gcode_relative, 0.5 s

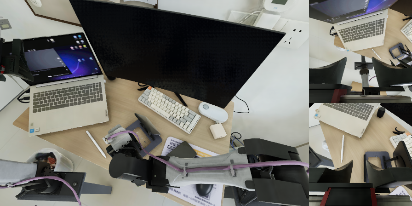R 143 144 77, 72 60 -36, 65 -76 4, 45. L 275 450 304, 46 2 -89, 3 -100 -1, 87. Camera -23 3 626, 54 3 -84, 3 -100 -1

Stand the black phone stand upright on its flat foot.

T1 G91 G1 X5.8 Y0.8 Z-14.4 A1.5 B-0.3 C-0.5 S45.1
